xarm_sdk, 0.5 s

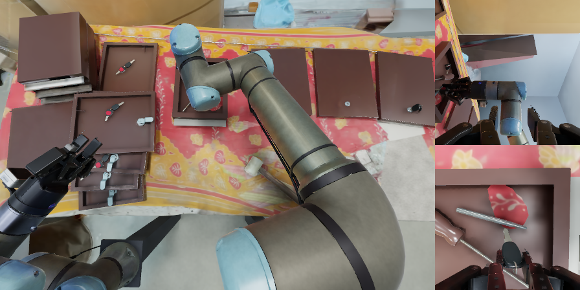R 646 49 65, 1 0 -100, -100 1 -1, 26. L 400 269 332, 81 -58 -3, 3 -2 100, 40. Camera 325 -34 730, 19 0 -98, 2 -100 0
right.set_servo_cartesian([645.9, 48.6, 65.0, -179.7, 0.2, -90.8])
right.set_gripper_position(250)
left.set_servo_cartesian([399.9, 268.8, 331.7, 91.8, 0.0, 54.5])
left.set_gripper_position(389)

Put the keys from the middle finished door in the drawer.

right.set_servo_cartesian([646.1, 47.8, 48.3, -179.7, 0.2, -90.8])
right.set_gripper_position(447)
left.set_servo_cartesian([399.9, 268.8, 331.9, 91.8, -0.1, 54.5])
left.set_gripper_position(391)
